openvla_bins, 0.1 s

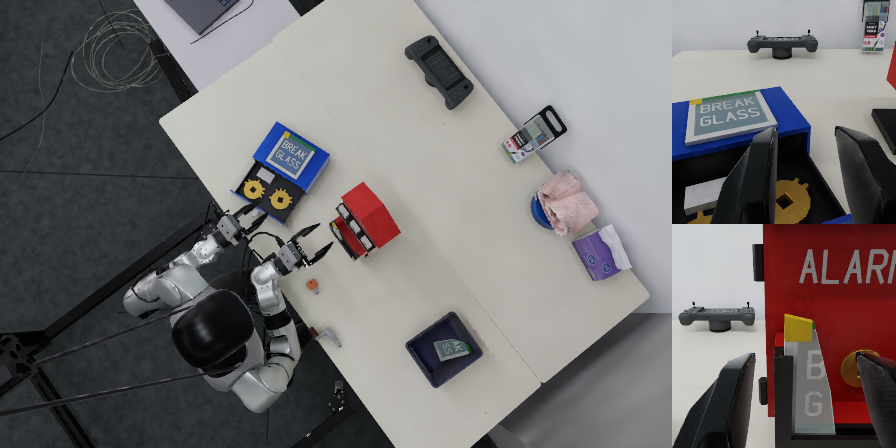R -31 28 1339, 80 -59 -5, 59 80 -13, 47. L -184 -34 1383, 79 -60 11, 61 79 -11, 27. Camera 1504, 0 -15 -99

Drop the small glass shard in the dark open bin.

131 126 128 129 126 128 128 128 128 128 128 128 128 86
